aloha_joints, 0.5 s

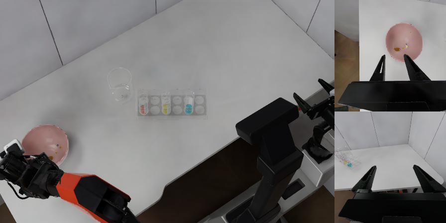R joints 0 1 -1 1 -2 6, 127 -336 147, 100 -5 -5, -5 -100 -5, 95. L joints 31 108 -74 18 -28 17, 396 476 128, 68 -12 -72, 0 -99 17, 42. Camera -240 446 1393, 39 -27 -88, -57 -82 0
[0.547, 1.889, -1.292, 0.317, -0.487, 0.300, 0.44, -0.007, 0.016, -0.019, 0.014, -0.043, 0.102, 1.00]

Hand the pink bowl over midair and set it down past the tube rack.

[0.580, 1.982, -1.390, 0.384, -0.516, 0.315, 0.39, -0.007, 0.016, -0.019, 0.014, -0.043, 0.102, 1.00]
